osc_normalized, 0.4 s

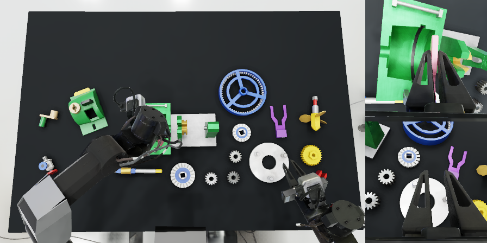R 296 -281 197, 82 23 -52, 35 -93 15, 16. L 418 79 165, 47 -18 -86, 16 -94 29, 6. Camera 325 3 853, 14 0 -99, 0 -100 0

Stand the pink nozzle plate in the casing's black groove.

[0.018, -0.201, -0.026, 0.140, 0.154, -0.214, 0.65, 0.054, 0.010, -0.043, 0.282, -0.051, -0.125, 1.00]
